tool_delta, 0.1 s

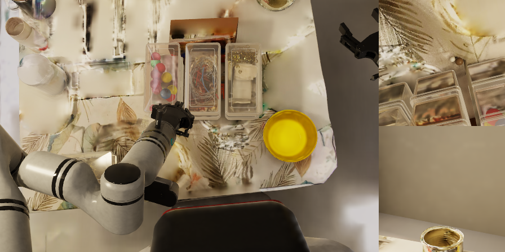R 274 654 302, -37 29 88, 92 -1 39, 64. L -90 721 160, 13 82 55, -96 -4 28, 4. Camera 866, -9 98 16, 100 9 0

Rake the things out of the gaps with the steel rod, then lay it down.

L500500500500500500496
